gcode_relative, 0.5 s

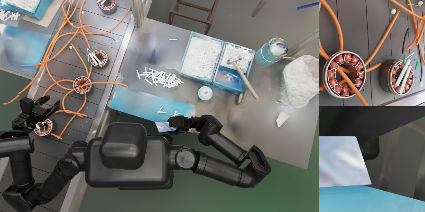R 142 -189 28, -7 58 -81, 100 0 -9, 54. L 286 433 196, 67 -27 -70, -39 -92 -2, 55. Camera 99 -124 1268, 14 0 -99, -1 -100 0

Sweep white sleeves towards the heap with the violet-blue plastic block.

T1 G91 G1 X30.2 Y-0.2 Z-1.2 A0.0 B0.0 C0.0 S50.5
T2 G91 G1 X0.0 Y0.0 Z0.0 A0.0 B0.0 C0.0 S55.5
